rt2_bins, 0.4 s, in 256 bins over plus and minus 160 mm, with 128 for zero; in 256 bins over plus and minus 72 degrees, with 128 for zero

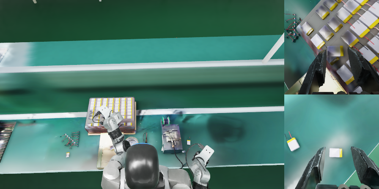R 160 -347 44, 50 -50 -71, -70 -71 0, 43. L 361 240 112, 27 58 -77, 72 -65 -24, 33. Camera -99 0 1066, 56 0 -83, -2 -100 -2

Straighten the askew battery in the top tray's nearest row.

0 128 128 128 128 128 128 120 128 128 127 128 128 128 155
